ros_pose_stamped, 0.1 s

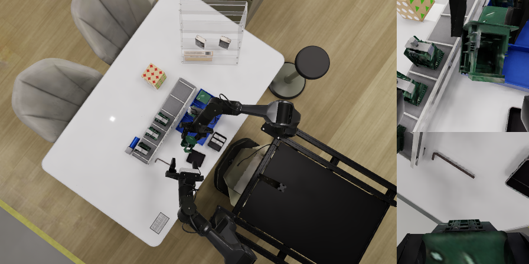R 374 26 180, 9 72 -68, -80 -35 -48, 50. L 331 134 237, 51 -60 -62, -86 -36 -36, 79. Camera 326 31 1187, 3 -4 -100, -83 -56 0
right_pose: {position: {x: 0.3744, y: 0.0263, z: 0.1796}, orientation: {x: -0.810, y: 0.430, z: 0.143, w: 0.371}}
right_gripper: {position: 0.0499}
left_pose: {position: {x: 0.3311, y: 0.1340, z: 0.2372}, orientation: {x: 0.705, y: -0.559, z: 0.429, w: 0.085}}
left_gripper: {position: 0.0791}

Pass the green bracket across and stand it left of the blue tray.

right_pose: {position: {x: 0.3703, y: 0.0352, z: 0.1896}, orientation: {x: -0.765, y: 0.458, z: 0.188, w: 0.413}}
right_gripper: {position: 0.0352}
left_pose: {position: {x: 0.3247, y: 0.1180, z: 0.2424}, orientation: {x: 0.678, y: -0.567, z: 0.449, w: 0.131}}
left_gripper: {position: 0.0803}
